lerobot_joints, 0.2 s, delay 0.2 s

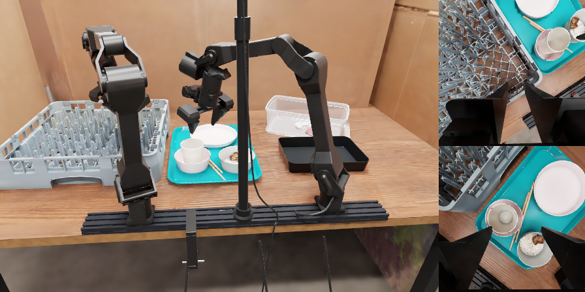R joints 52 109 94 -60 3 12, 263 77 150, 21 18 -96, 64 -77 0, 86. L joints 21 77 73 -77 13 56, 240 302 197, 21 -15 -96, -58 -81 0, 27. Camera -611 104 556, 87 -8 -48, -9 -100 0
{"right_j1.pos": 52.4, "right_j2.pos": 108.5, "right_j3.pos": 94.3, "right_j4.pos": -60.3, "right_j5.pos": 3.1, "right_j6.pos": 12.0, "right_grip.pos": 100, "left_j1.pos": 21.3, "left_j2.pos": 76.9, "left_j3.pos": 72.7, "left_j4.pos": -77.3, "left_j5.pos": 12.7, "left_j6.pos": 55.9, "left_grip.pos": 32}

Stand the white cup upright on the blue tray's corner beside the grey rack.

{"right_j1.pos": 56.1, "right_j2.pos": 111.9, "right_j3.pos": 96.7, "right_j4.pos": -60.2, "right_j5.pos": 3.1, "right_j6.pos": 10.3, "right_grip.pos": 100, "left_j1.pos": 21.3, "left_j2.pos": 76.9, "left_j3.pos": 72.7, "left_j4.pos": -77.3, "left_j5.pos": 12.7, "left_j6.pos": 55.9, "left_grip.pos": 32}
